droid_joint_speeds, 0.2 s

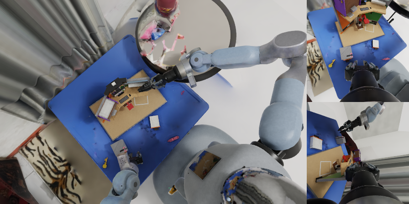R joints -12 27 -57 94 -32 28 26, 458 -71 232, 38 91 -15, 22 7 97, 19. L joints -10 -22 85 -126 -98 29 -33, 285 159 84, 19 -26 -95, -53 -84 13, 32. Camera 267 52 1304, 10 -11 -99, -73 -69 0

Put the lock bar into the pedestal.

[0.00, 0.00, 0.00, 0.00, 0.00, 0.00, 0.00, 0.81, -0.08, -0.15, 0.03, -0.10, 0.37, 0.22, 0.26, 0.69]
